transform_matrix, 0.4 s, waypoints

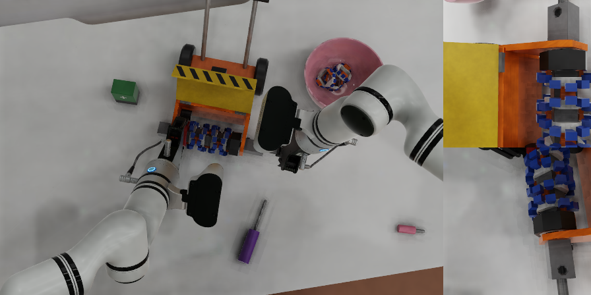R 367 -136 44, 9 23 -97, 94 -35 0, 0. L 429 42 46, 66 -25 -71, -67 24 -71, 44. Camera 152 9 975, 25 -4 -97, -15 -99 0
right matrix: 0.340 0.937 0.086 0.367 0.909 -0.350 0.225 -0.136 0.241 0.002 -0.970 0.044; gripper: 0.000
left matrix: -0.349 -0.665 0.660 0.429 -0.937 0.242 -0.251 0.042 0.007 -0.706 -0.708 0.046; gripper: 0.044

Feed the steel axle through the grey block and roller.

right matrix: 0.339 0.937 0.087 0.373 0.907 -0.350 0.233 -0.123 0.248 0.000 -0.969 0.044
left matrix: -0.349 -0.665 0.660 0.429 -0.937 0.241 -0.252 0.042 0.008 -0.707 -0.708 0.046; gripper: 0.001
